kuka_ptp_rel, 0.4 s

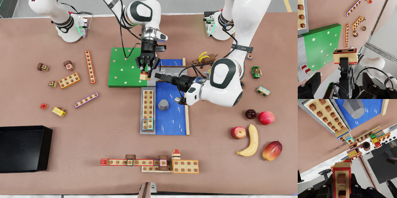R joints 82 24 -17 -111 -77 122 -28, 441 7 236, 90 -10 -42, 28 88 38, 32. L joints -32 26 11 -100 -68 94 9, 468 78 272, -47 -78 -42, 21 -56 80, 81. Camera 855 34 1047, -33 -1 -94, 0 100 -2

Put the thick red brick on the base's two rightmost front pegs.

R: PTP_REL {A1 -3.50, A2 0.65, A3 0.96, A4 1.91, A5 6.87, A6 4.62, A7 -9.99}
R: GRIP(0.1)
L: PTP_REL {A1 0.47, A2 -4.78, A3 2.49, A4 -2.99, A5 5.82, A6 0.33, A7 -0.66}
L: GRIP(80.3)
